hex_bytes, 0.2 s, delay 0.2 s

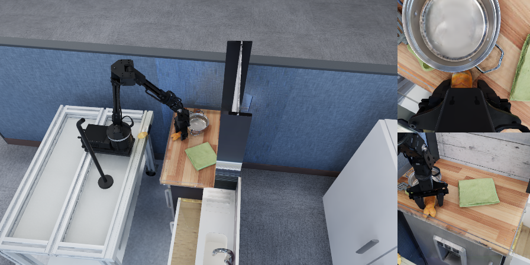R -72 1010 794, -1 100 0, 50 1 -86, 40. Camera 1028, 0 78 62, 100 0 0

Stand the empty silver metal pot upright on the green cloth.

8938326B38098097A95AE
